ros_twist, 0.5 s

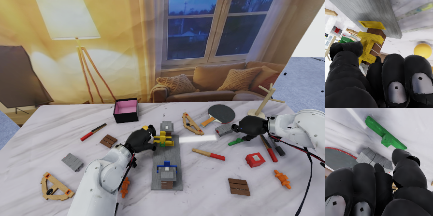R 548 -367 71, 0 1 -100, -95 -31 0, 28, tips -57 -111 191, -45 -148 201, -50 -116 104, -25 -109 113, -14 -106 107. L 514 34 88, 23 -81 -53, 97 20 12, 27, tips -21 118 209, -8 143 207, -23 116 122, -2 109 119, 11 106 112. Camera 164 -9 619, 72 1 -69, 0 -100 -2

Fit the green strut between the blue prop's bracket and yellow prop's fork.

right_twist: {linear: {x: 0.000, y: 0.000, z: 0.000}, angular: {x: 0.00, y: 0.00, z: 0.00}}
right_gripper: {position: 0.026}
right_thumb: {thumb_x: 0.000, thumb_y: 0.000, thumb_z: 0.000}
right_index: {index_x: 0.000, index_y: 0.000, index_z: 0.000}
right_middle: {middle_x: 0.000, middle_y: 0.000, middle_z: 0.000}
right_ring: {ring_x: 0.000, ring_y: 0.000, ring_z: 0.000}
right_little: {little_x: 0.000, little_y: 0.000, little_z: 0.000}
left_twist: {linear: {x: 0.008, y: -0.034, z: -0.033}, angular: {x: -0.11, y: -0.03, z: -0.02}}
left_gripper: {position: 0.000}
left_thumb: {thumb_x: 0.000, thumb_y: 0.000, thumb_z: 0.000}
left_index: {index_x: 0.000, index_y: 0.000, index_z: 0.000}
left_middle: {middle_x: 0.000, middle_y: 0.000, middle_z: 0.000}
left_ring: {ring_x: 0.000, ring_y: 0.000, ring_z: 0.000}
left_little: {little_x: 0.000, little_y: 0.000, little_z: 0.000}
